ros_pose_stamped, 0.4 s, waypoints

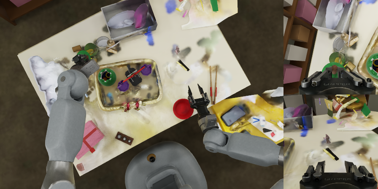R 446 -390 89, 84 -25 -48, -30 -95 -3, 46. L 786 -1 238, 49 -20 -85, -87 -19 -46, 13. Camera 469 -108 1263, 5 -3 -100, -47 -88 0
right_pose: {position: {x: 0.4463, y: -0.3898, z: 0.0886}, orientation: {x: 0.850, y: -0.136, z: 0.506, w: 0.063}}
right_gripper: {position: 0.0456}
left_pose: {position: {x: 0.7863, y: -0.0012, z: 0.2378}, orientation: {x: -0.726, y: 0.631, z: -0.259, w: 0.090}}
left_gripper: {position: 0.0130}

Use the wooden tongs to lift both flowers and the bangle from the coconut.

right_pose: {position: {x: 0.3665, y: -0.4860, z: 0.0339}, orientation: {x: 0.861, y: -0.224, z: 0.441, w: 0.114}}
right_gripper: {position: 0.0465}
left_pose: {position: {x: 0.7865, y: -0.0014, z: 0.2380}, orientation: {x: -0.725, y: 0.632, z: -0.259, w: 0.090}}
left_gripper: {position: 0.0000}
